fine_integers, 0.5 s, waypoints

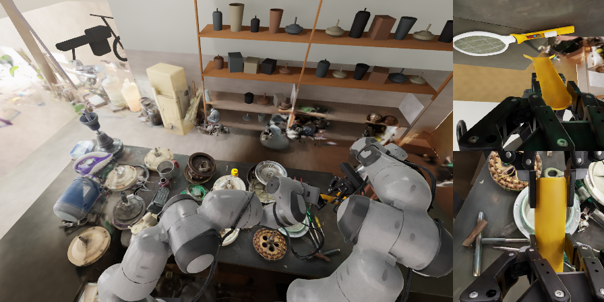R 444 -476 258, -15 56 -82, 97 26 0, 36. L 430 -427 282, 23 -78 -58, 96 27 0, 35. Camera -101 -4 1111, 71 2 -71, 3 -100 0
44410,-47571,25810,-15858,-20680,-5027,3580,42996,-42681,28196,13759,18201,-7067,3453

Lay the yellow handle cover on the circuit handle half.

44410,-47571,25810,-15858,-20680,-5027,40,42906,-42669,28193,13786,18191,-7071,6096
